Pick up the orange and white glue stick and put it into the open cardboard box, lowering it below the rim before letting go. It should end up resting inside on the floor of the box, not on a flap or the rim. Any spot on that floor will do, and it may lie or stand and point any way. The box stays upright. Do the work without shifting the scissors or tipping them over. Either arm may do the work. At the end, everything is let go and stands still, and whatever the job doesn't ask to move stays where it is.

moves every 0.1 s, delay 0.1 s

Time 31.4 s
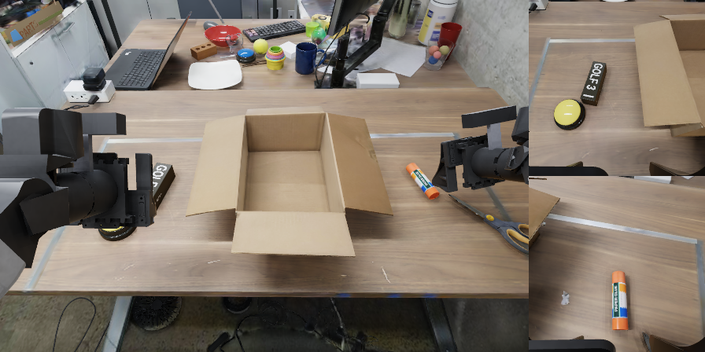C546 R601635373482564574597500524074 L446604333503568573600499496074

R501513497497499501500
R500507498
hold
R499499499
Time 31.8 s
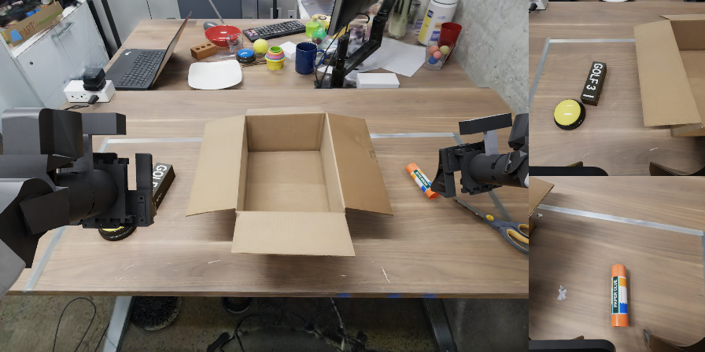C546 R602639373481566572597501524074 L446604333503568573600499496074

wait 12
R498504509
R496508519
R495515532
R492526537
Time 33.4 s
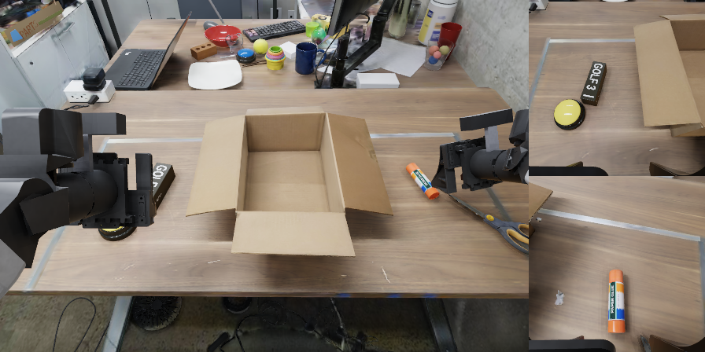C546 R603638376481565574597500525074 L446604333503568573600499496074

R490527528497501502500
R490529524497503501500
R494528523497504501500
R498528522499504500500
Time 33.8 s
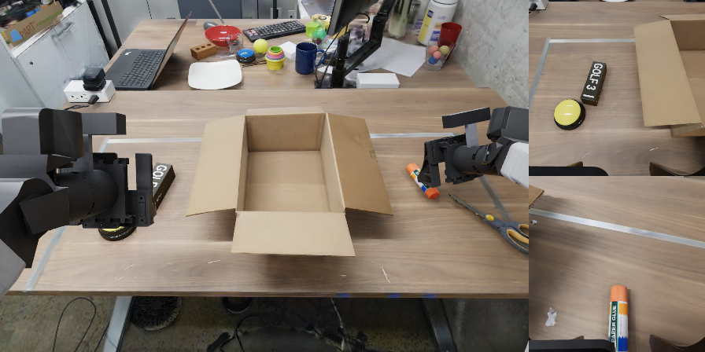C546 R600645385478565572596502528074 L446604333503568573600499496074

R498530518499504500500
R499527510499504500500
R500521510500504499500
R501511510502503498500
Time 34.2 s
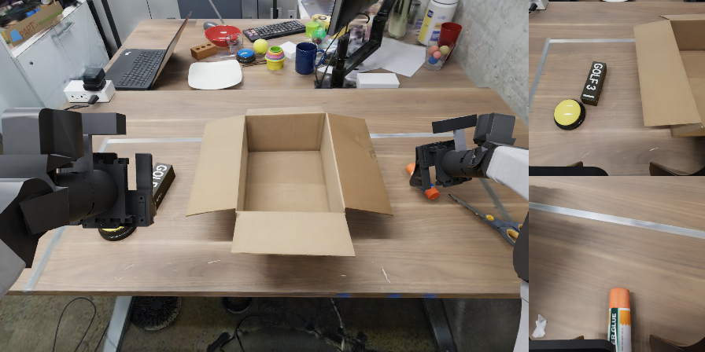C546 R599652388477568570596504527074 L446604333503568573600499496074

R501506511503503498500
R501504510503503498500
R501505509503503498500
R500506509502503498460
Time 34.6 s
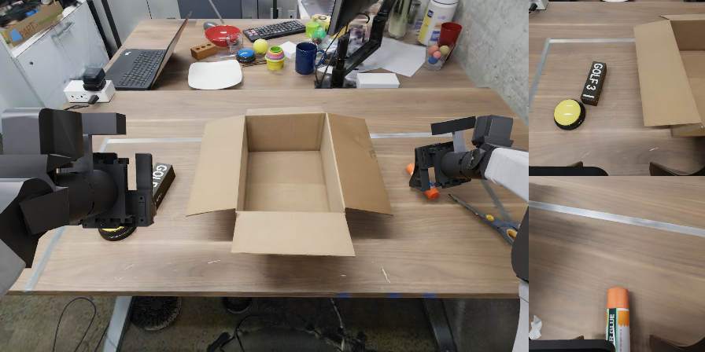C546 R599653389478567570596503527074 L446604333503568573600499496074

R500506508502503499460
R500507506501502499460
R500506503500502500462
R501505501500501500476
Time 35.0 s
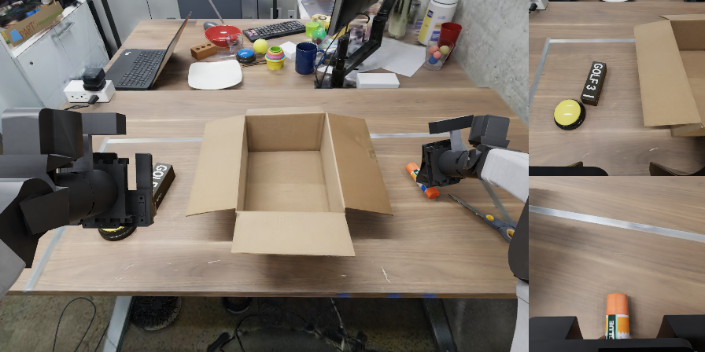C546 R599653391480566573597502525024 L446604333503568573600499496074

R501505499499501500477
R500505498499500500477
R500505497498500500477
R500497496
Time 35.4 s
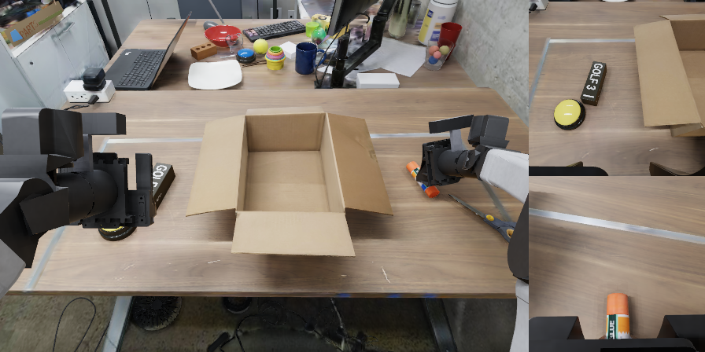C546 R599653392481565573597501524024 L446604333503568573600499496074

R499488496
R498469495499501500490
R496451494499502500490
R489432494500503501490
R482414495502503500490
R484420495504502500490
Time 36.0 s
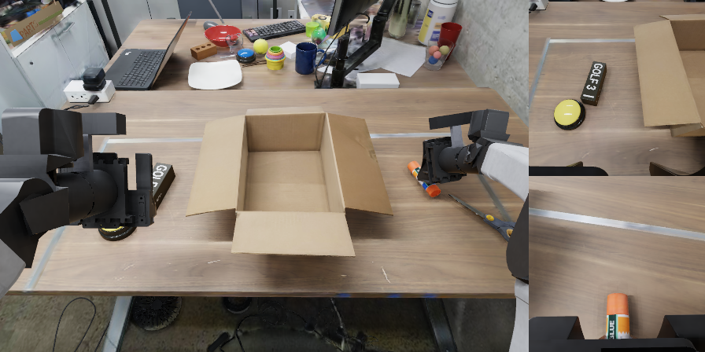C546 R598650391483569570598503522024 L446604333503568573600499496074

R489430495505501500490
R485430492505502500490
R478427489504504500490
R472425488504504500490
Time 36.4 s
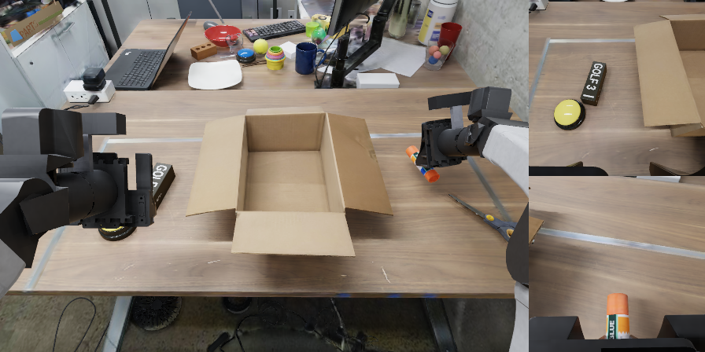C546 R594639391485569571598502519024 L446604333503568573600499496074

R475429491505502500490
R476428492507502500490
R488441491506503500490
R496453489504503500490
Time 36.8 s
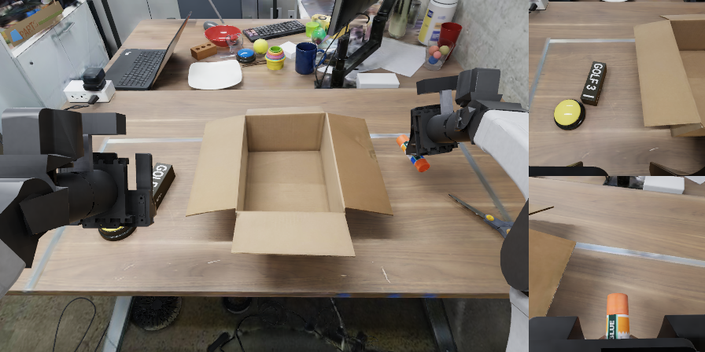C546 R585629392485567572598502519024 L446604333503568573600499496074

R501459490504502500490
R501460490504501500490
R501459491505501500490
R500459492505500500490
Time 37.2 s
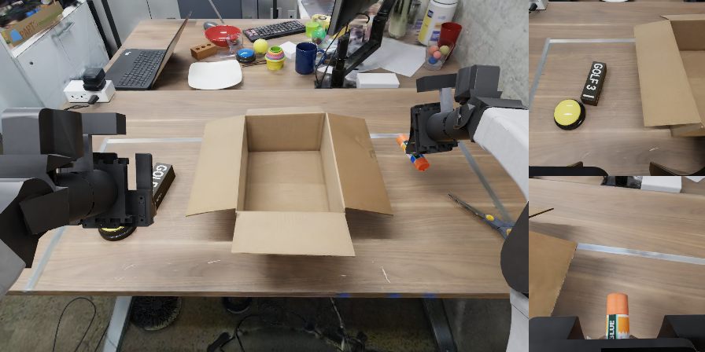C546 R585628391486568572598503517024 L446604333503568573600499496074

R500460494506500499490
R500465497506500499490
R500477498504500499490
R500492499
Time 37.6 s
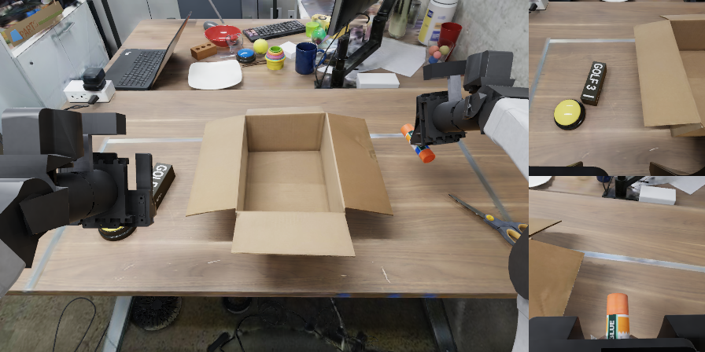C546 R584617389487564576599500517024 L446604333503568573600499496074

R500507499
R500513498497500501490
R500512499
R500512500
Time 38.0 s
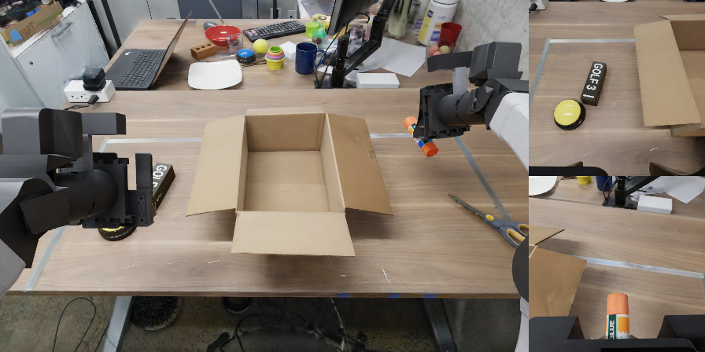C546 R584615389487563576599500517024 L446604333503568573600499496074

R500511500
R500511500
R500511500
R501511500
R501509500
R501506501
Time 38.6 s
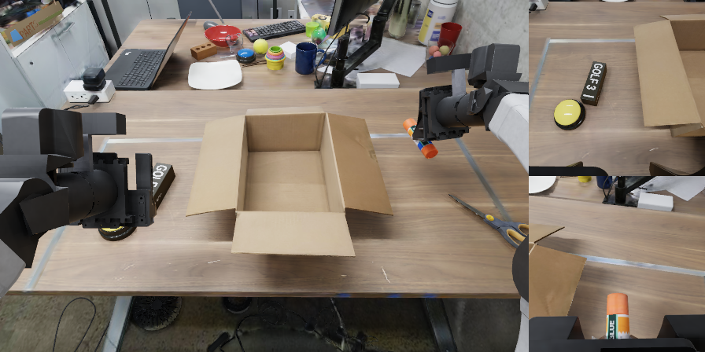C546 R584616389487564575599501517024 L446604333503568573600499496074

R501505502
R501504502
R501504502
R501503502
R501503502
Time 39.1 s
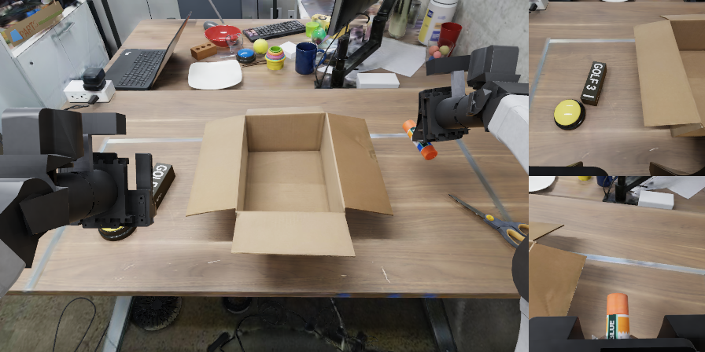C546 R584617389486565575599501517024 L446604333503568573600499496074

R501501502
hold
R501498501
R501497501
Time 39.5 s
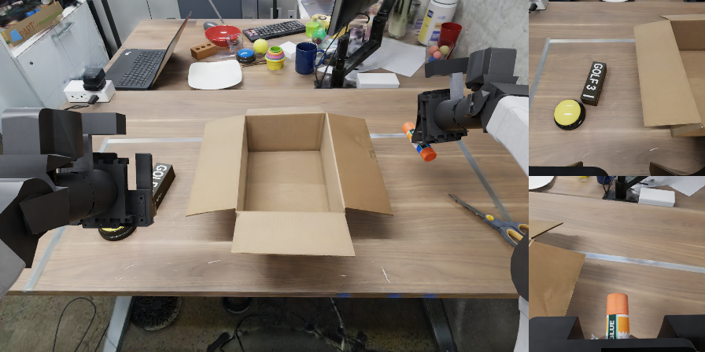C546 R584618389486565574599501517024 L446604333503568573600499496074

R501497501
R501497502
R501497501
R500497501
R500498501
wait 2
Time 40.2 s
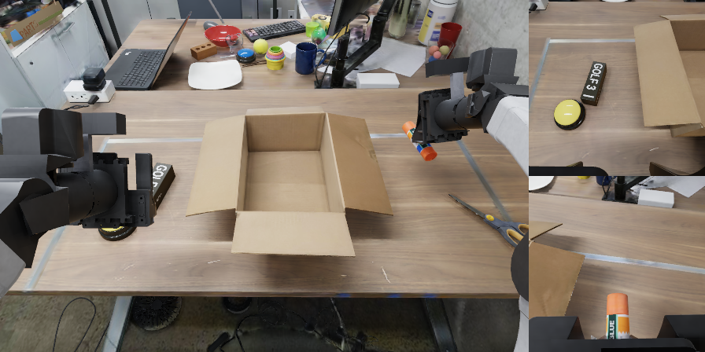C546 R585618389487565575599501517024 L446604333503568573600499496074

R490491499
R481484498501501500490
R469478497501502500490
R458471495501503500490
R453465493502503500490
R452460490502503500490
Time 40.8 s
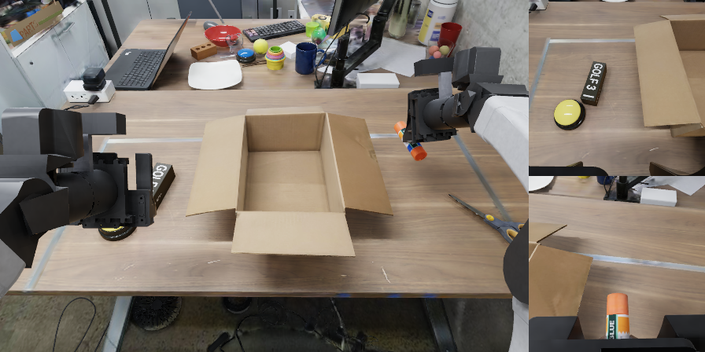C546 R575619390488566574599502515024 L446604333503568573600499496074

R456456487503505499490
R459452485504506499490
R458453484505506499490
R456456484504506499490
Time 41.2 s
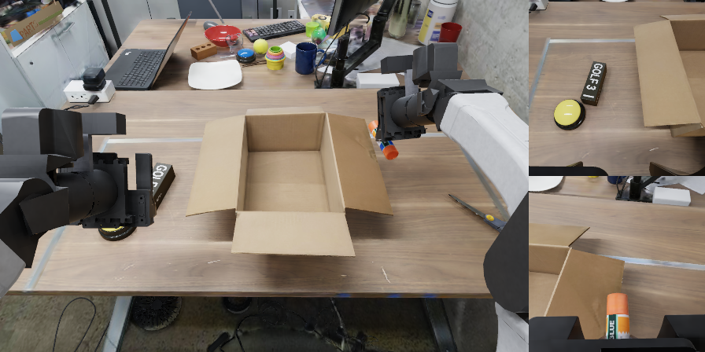C546 R561615389490566574599501512024 L446604333503568573600499496074

R457460485504506500490
R457467485503506500490
R458473485502506500490
R459475485502506499490
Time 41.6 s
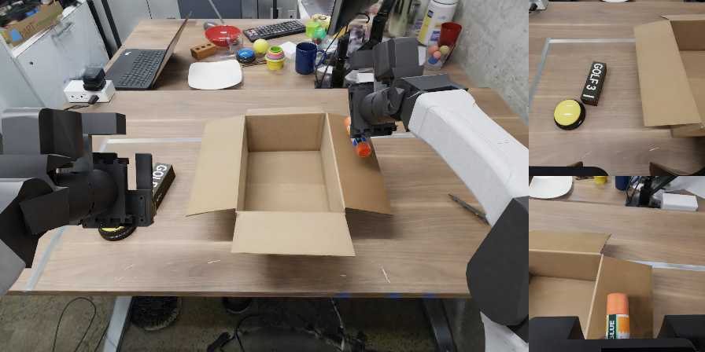C546 R546613387493566575600500509024 L446604333503568573600499496074

R460481487502506499490
R460489488501506500490
R462498489500507500490
R464508492499507499490
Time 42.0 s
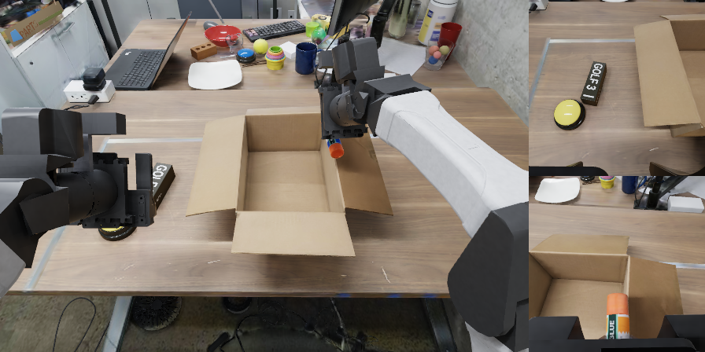C546 R533611385495564577600500507024 L446604333503568573600499496074

R466518495499506499490
R467526497498506499490
R471532500498505499490
R474535503499505499490
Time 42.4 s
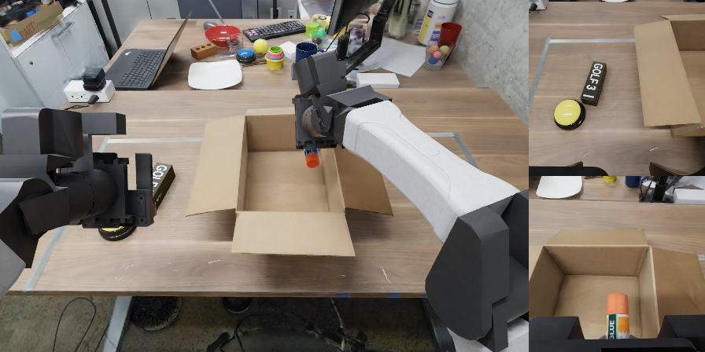C546 R522616383498565576600500502024 L446604333503568573600499496074

R476537504500504499490
R481541505500504499490
R484544505
R487540505
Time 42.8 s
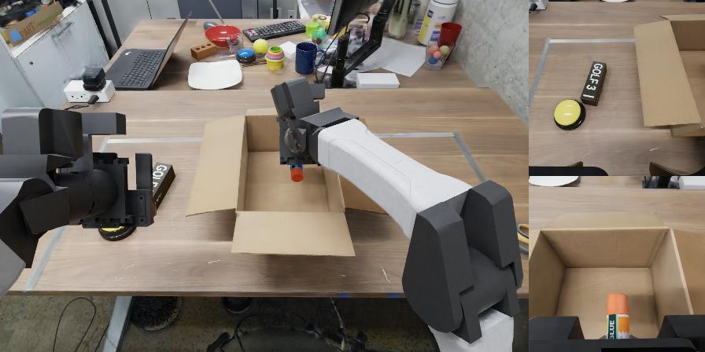C546 R516628384502567575600499499024 L446604333503568573600499496074

R489539506501502500490
R489538508
R490535508
R491533506
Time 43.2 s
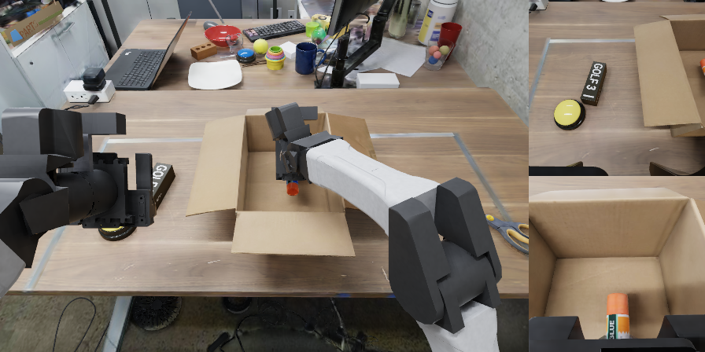C546 R515643385503567574600499497024 L446604333503568573600499496074

R492526504
R492519503
R493509502
R493504501
